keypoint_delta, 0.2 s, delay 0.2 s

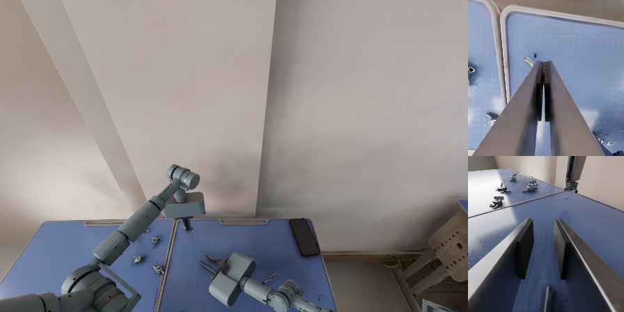R -107 838 363, -75 38 54, 58 0 81, 23. L -194 811 498, 0 100 -1, 99 0 12, 2. Base. Camera 872, 0 66 75, 100 1 0

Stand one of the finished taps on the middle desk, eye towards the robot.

R500500500503500504498500496 L498500501494501499503500500 B500500500
